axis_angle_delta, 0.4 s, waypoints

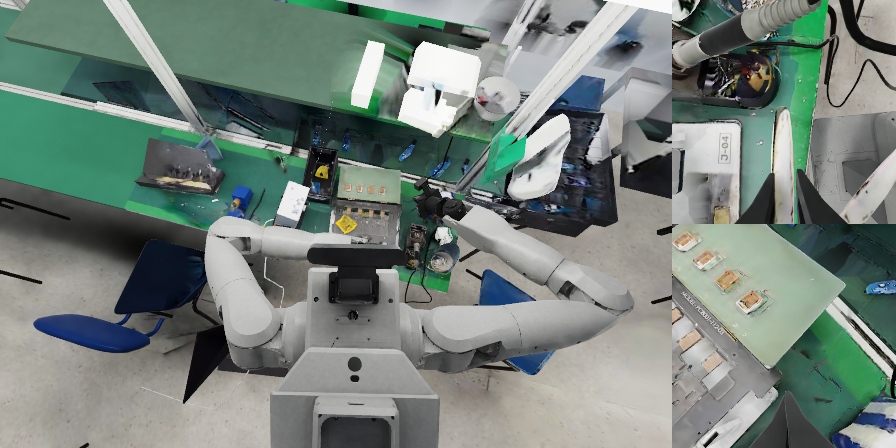R 485 -251 223, 51 43 -75, 64 -77 0, 0. L 257 -159 146, -1 -54 -84, -99 10 -6, 13. Camera 8 28 1436, 30 1 -95, 1 -100 -1

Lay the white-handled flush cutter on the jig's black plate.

right position: 0.0 0.0 0.0; rotation: 0.82 0.53 -0.22 0.1
left position: 7.2 1.1 3.4; rotation: 0.41 -0.89 -0.20 1.0; gripper: 0.0
